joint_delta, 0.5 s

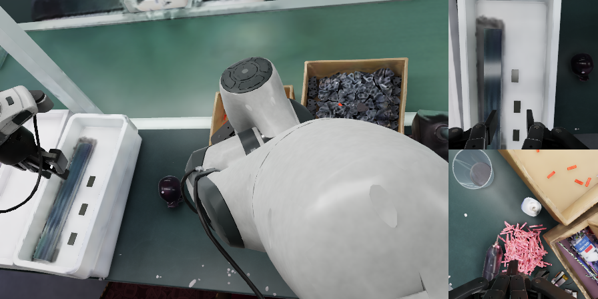R joints 16 9 9 -134 -2 142 -25, 461 -84 122, -2 -1 -100, 78 -63 -1, 1. L joints 37 -14 -28 -144 -8 131 18, 436 376 219, 0 0 -100, -5 -100 0, 40. Camera 153 -195 866, 45 28 -85, 13 -96 -25

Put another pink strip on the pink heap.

R507555486456475611527499 L500500500500500500500499
